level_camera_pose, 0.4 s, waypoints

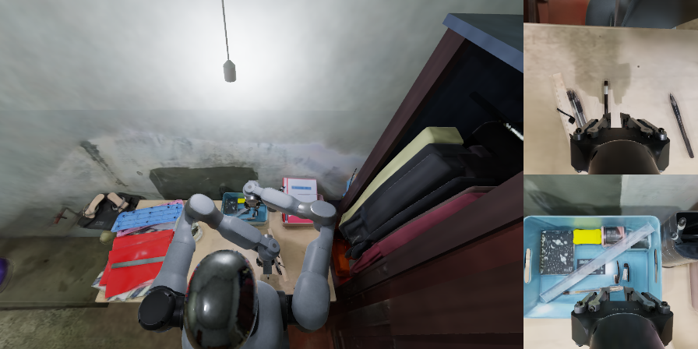R -37 1137 614, -1 99 17, 100 1 0, 24. L 38 1205 303, -1 100 0, -100 -1 -4, 17. Camera 1238, 1 79 62, 100 -2 0
R491784404499599517600501500024 L510801326499600500400499496017

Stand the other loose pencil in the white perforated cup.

R491784404499598517600501500025 L510801326500600500400500495018
